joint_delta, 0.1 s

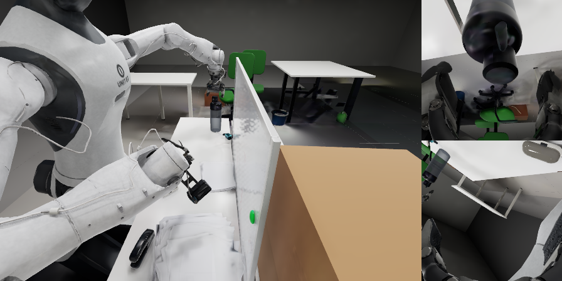R joints -47 -32 29 -120 89 50 4, 280 -36 212, -3 77 -64, -73 -46 -51, 120. L joints 151 39 -86 -39 86 -31 53, 388 708 249, 3 14 -99, -99 17 0, 90. Camera 418 -589 646, -4 87 -49, 100 5 0

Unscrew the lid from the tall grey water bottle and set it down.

L515497493504493502493499
